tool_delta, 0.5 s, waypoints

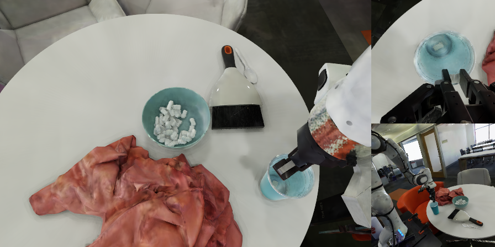R 200 453 135, 1 100 0, -86 1 -51, 19. Camera 606, 0 89 45, 100 0 0

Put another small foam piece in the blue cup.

R510494495498500504481
